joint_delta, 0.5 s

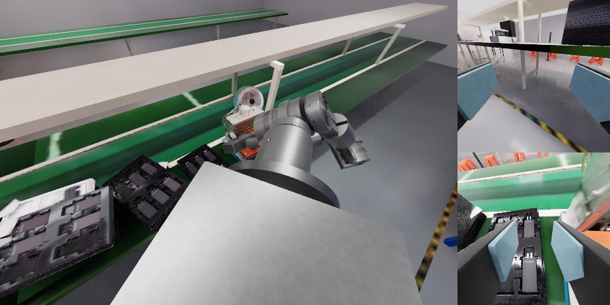R joints 49 -56 76 118 -41 -45 -88, 263 -582 186, 74 -27 -61, -44 -89 -14, 37. L joints -80 -93 129 -14 -38 -88 11, 330 399 -23, 100 0 -2, 0 -100 1, 82. Torso joints 28. Base. Head -67 50. Camera 38 -57 784, 24 -60 -76, -92 -39 1

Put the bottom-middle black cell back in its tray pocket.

R302494709432535679498498 B500500500
